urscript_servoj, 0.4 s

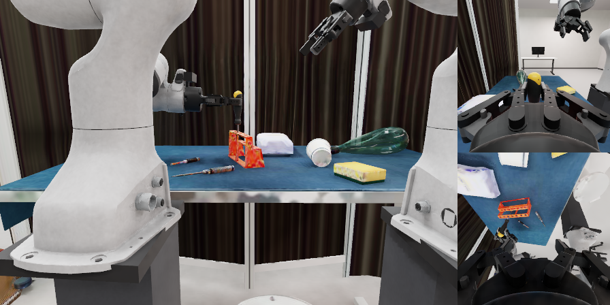R joints 22 -35 -16 -157 39 124 22, 350 -87 308, 2 66 -75, -99 -12 -12, 85. L joints 1 27 13 -128 -83 84 110, 494 103 185, 5 -100 -6, -100 -5 0, 26. Camera -413 44 190, 98 9 -18, 9 -100 0
servoj([0.3872, -0.6090, -0.2781, -2.7380, 0.6748, 2.1674, 0.3817]) # right
rq_move(0) # right
servoj([0.0094, 0.4762, 0.2220, -2.2268, -1.4484, 1.4660, 1.9263]) # left
rq_move(178) # left

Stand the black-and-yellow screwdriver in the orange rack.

servoj([0.0109, 0.4869, 0.2203, -2.2224, -1.4533, 1.4662, 1.9327]) # left
rq_move(255) # left
